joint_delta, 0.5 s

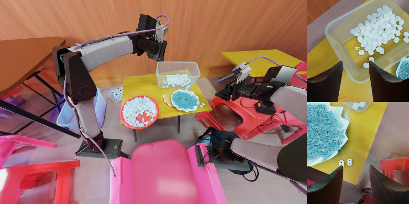R joints -27 66 41 -24 -51 -41, 293 -329 139, 72 50 -48, 57 -82 -1, 39. L joints -32 113 106 -25 0 0, 474 9 236, 72 -46 -52, -54 -84 0, 40. Camera -90 -5 549, 59 8 -81, 8 -100 -4

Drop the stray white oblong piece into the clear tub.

R500500500500500500501 L500455460493500500501
